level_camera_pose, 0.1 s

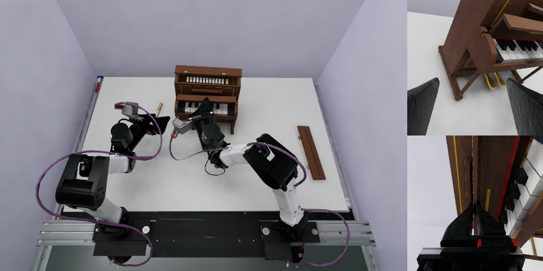R 16 757 605, -27 -11 96, 4 99 13, 5. L -164 802 564, 48 -2 87, 78 -44 -44, 81. Camera 971, 1 86 51, 100 -1 0
R504689401473489596504599513005 L459701391548498587578456456081

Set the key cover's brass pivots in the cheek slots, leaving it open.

R504689402472487595501599514000 L459700391548498587578456456081
